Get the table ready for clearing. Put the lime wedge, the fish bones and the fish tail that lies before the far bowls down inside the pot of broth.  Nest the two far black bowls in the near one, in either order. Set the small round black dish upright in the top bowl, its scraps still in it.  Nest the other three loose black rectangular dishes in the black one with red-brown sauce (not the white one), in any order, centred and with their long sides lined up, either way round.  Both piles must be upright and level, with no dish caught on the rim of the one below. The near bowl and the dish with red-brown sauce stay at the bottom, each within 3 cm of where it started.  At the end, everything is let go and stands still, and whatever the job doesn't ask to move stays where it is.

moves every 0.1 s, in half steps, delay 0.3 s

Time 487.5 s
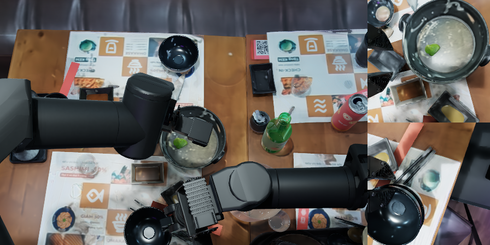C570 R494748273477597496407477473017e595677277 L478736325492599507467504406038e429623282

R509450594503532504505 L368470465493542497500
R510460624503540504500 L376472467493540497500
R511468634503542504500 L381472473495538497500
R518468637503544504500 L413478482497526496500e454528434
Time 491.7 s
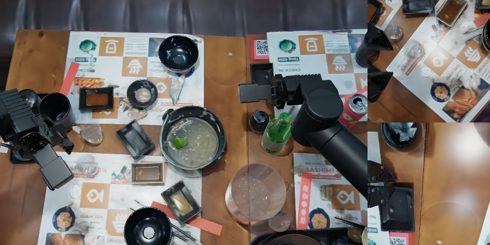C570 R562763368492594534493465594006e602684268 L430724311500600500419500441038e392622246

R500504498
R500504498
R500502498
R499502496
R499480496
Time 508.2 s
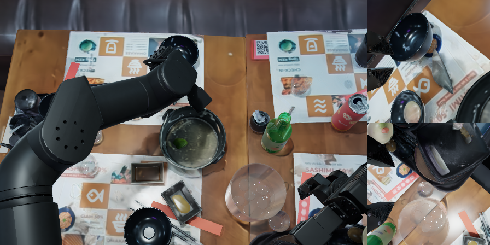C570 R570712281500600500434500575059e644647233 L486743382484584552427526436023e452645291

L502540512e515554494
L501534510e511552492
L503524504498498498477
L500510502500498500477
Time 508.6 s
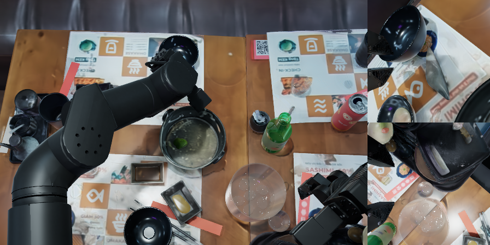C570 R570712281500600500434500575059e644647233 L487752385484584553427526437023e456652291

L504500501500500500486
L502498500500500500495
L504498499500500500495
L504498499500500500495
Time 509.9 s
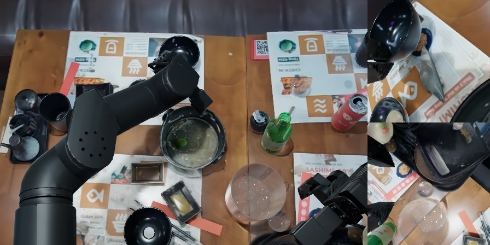C570 R570712281500600500434500575059e644647233 L488753385484584552427525436006e455655290

L481406412500536502495e378414465
L480432390498536500495
L481448383500538502495
L478474374500536502495
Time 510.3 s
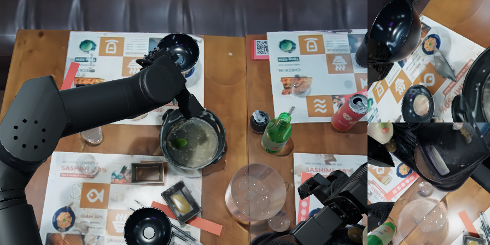C570 R570712281500600500434500575059e644647233 L485735375492584554417524449006e438639288

L475488370498534502495
L475498366498534502495
L475496370498534502495
L475498368498532500495
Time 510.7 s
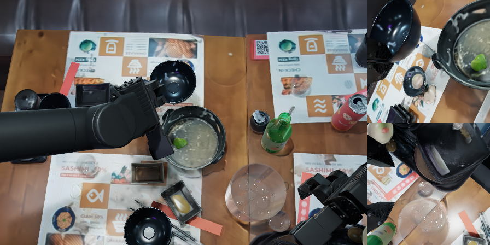C570 R570712281500600500434500575059e644647233 L482726351505583555406523473006e417628277

L477496370498532500495
L477498368498532502495
L477496370498532500495
L477500370498530500495e423586347
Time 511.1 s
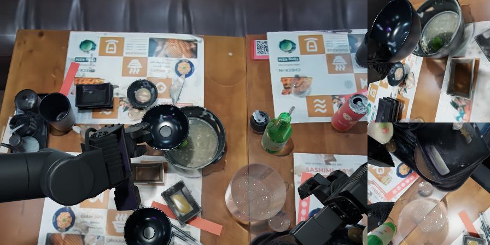C570 R570712281500600500434500575059e644647233 L477725325517584552402521498006e400626260

L480500374500528500495e444712294
L487508383500528498495
L492512388501532496495e536706313
L487520413502528498495e543626364
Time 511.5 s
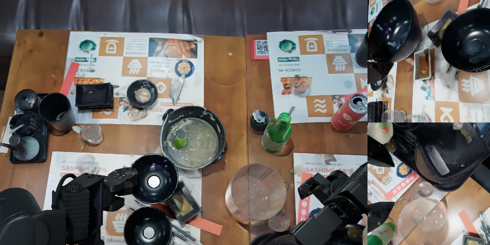C570 R570712281500600500434500575059e644647233 L471726298526585545404518521006e387638234

L486528441500518500495e532558417
L493516477500508500495
L501504490
hold
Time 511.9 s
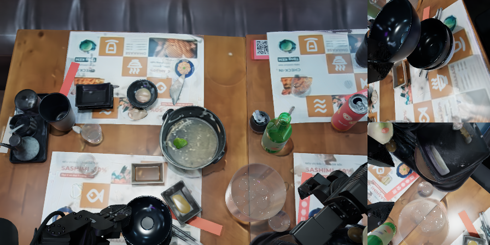C570 R570712281500600500434500575059e644647233 L469729279535585539410519540006e388669205

L501502496
L501502496
L503502495
L502500498
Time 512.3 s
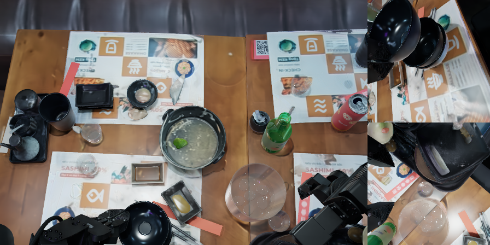C570 R570712281500600500434500575059e644647233 L468730277536585539411519542006e390671201

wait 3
L502522498
L502542498498498502495
L503548493
L502542498
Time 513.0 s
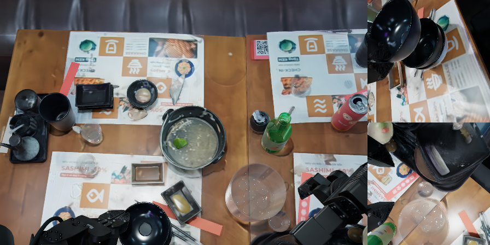C570 R570712281500600500434500575059e644647233 L468731277536585539411519542006e390672201

L502534500
L502530500
L502518500500500500514
L500508500500500500514
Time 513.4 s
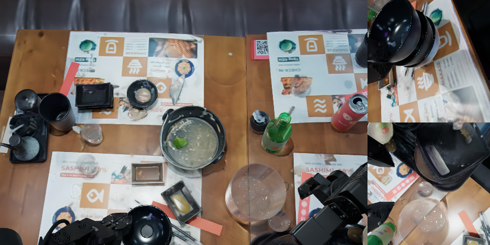C570 R570712281500600500434500575059e644647233 L469740277535586538411518541006e392674199

L498502502500500500512
L498500500500500500505
L498500500
hold
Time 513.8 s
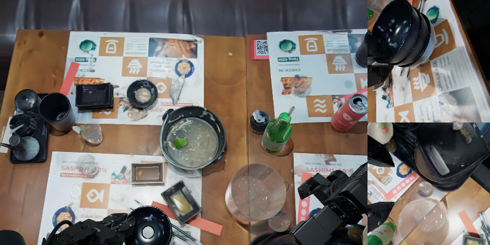C570 R570712281500600500434500575059e644647233 L469743276535586538411518541016e392675199

hold
L493478497
L489456494
L503420506505506509500
L516392516509514519500
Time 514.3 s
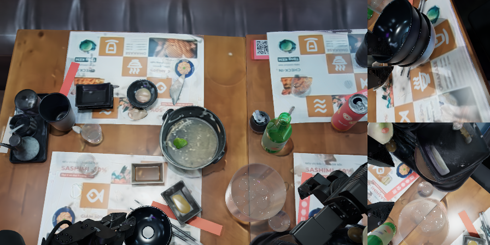C570 R570712281500600500434500575059e644647233 L469742276535586538411519541018e392674200

L537378531514520524500
L546380538516522526500
L562440540519528534500e565214715
L578494549522534541500e649264735
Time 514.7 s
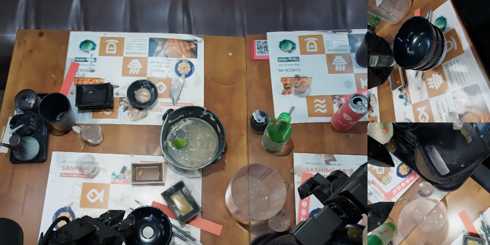C570 R570712281500600500434500575059e644647233 L471725277531587538412511546018e388660213

L598558508516536538500e693382749
L606594479513534534500e715494732
L595616442506530529500
L582616440506528527500
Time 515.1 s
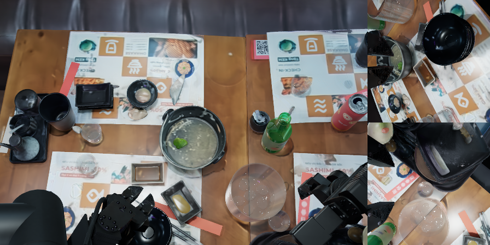C570 R570712281500600500434500575059e644647233 L483714287517587547421484559018e400618252

L573614445505524523500
L567608460507518519500e629640542
L546582471504512514500e573618516
L533558477499508508500
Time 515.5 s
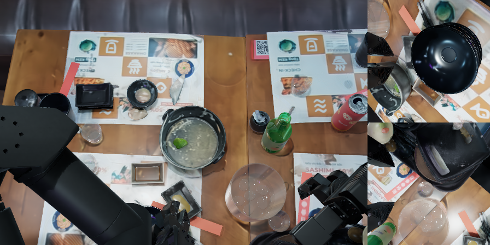C570 R570712281500600500434500575059e644647233 L500735281508585552440462570018e439627287

L517528490
L507510495e502522500
L500502498e494514499
hold
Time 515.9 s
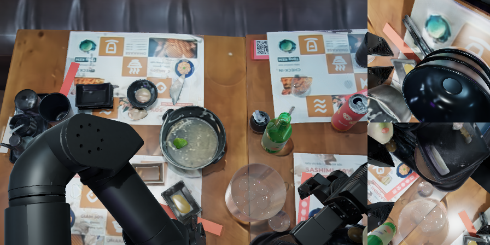C570 R570712281500600500434500575059e644647233 L509749276505584554450455574018e456646292

hold
hold
L499516510
L497534523500504500500
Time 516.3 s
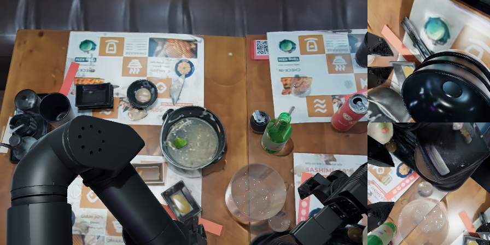C570 R570712281500600500434500575059e644647233 L509750275504584554450455574018e456648291

L492542525e467540495
L489540524e458550492
L494536515
L496530513
L495518507500502500482e477530491
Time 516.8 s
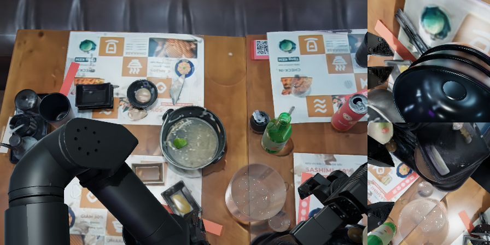C570 R570712281500600500434500575059e644647233 L509756280506584555452454575018e453652291

L494508503500502502482e470532490
L498502498500498500489
L502502498500498498495
L499502496498500500495
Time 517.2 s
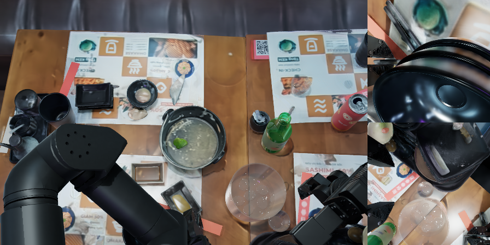C570 R570712281500600500434500575059e644647233 L508761282506583555453454575009e449658290

L499502496498500500495
L499502496
L499502496
hold
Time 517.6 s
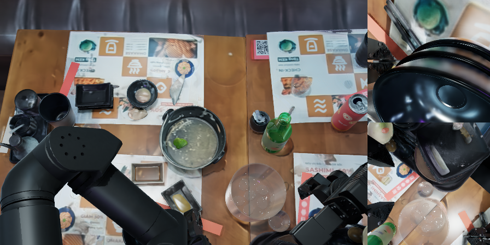C570 R570712281500600500434500575059e644647233 L508761282506583555452454575006e447659289

hold
L498478498
L498452498
L481414521502490502495
L464390542504478501500e447430498
L452380561506470501500e434416491
L443382567506466501500
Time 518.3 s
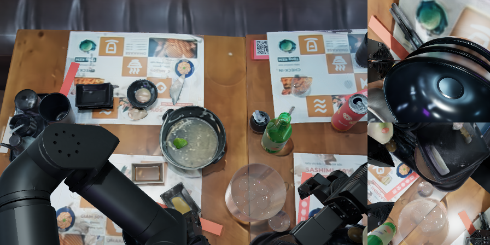C570 R570712281500600500434500575059e644647233 L506755281504585553451455575004e445655289

L431402583508464501497
L421420594508462501497
L410458604507460503497e445440468
L407484612507460503497e460458473
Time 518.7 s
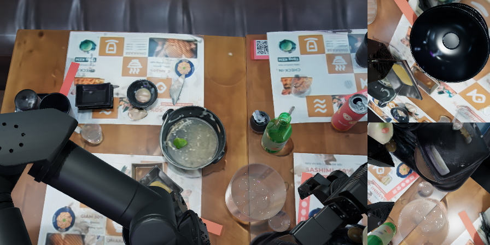C570 R570712281500600500434500575059e644647233 L495734291490584553437453562004e433640287

L405506615505458507497
L412518618505456507497
L425524622505460505497
L433526623505462505497
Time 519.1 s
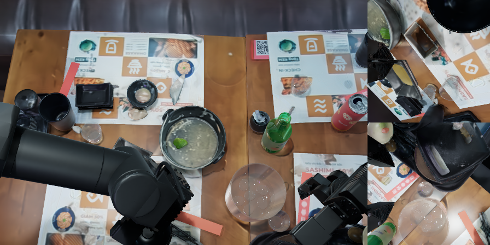C570 R570712281500600500434500575059e644647233 L477728311474583550423451541004e423631282

L442524628505464505497
L446524629503468504497
L451522626503472504497
L457520621503472506497
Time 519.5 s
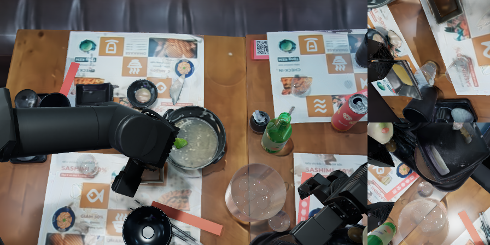C570 R570712281500600500434500575059e644647233 L462733335458581542416448517004e426633284

L470516589503478506497
L479510564505484503497
L486504530502492502497
L493498509
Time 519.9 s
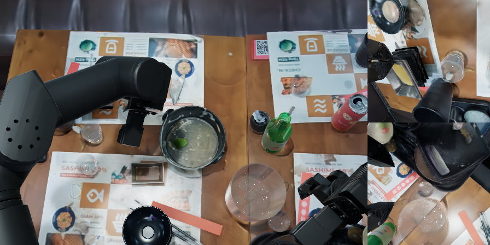C570 R570712281500600500434500575059e644647233 L454738359449580533416446500004e440640289

L498496502
hold
hold
hold
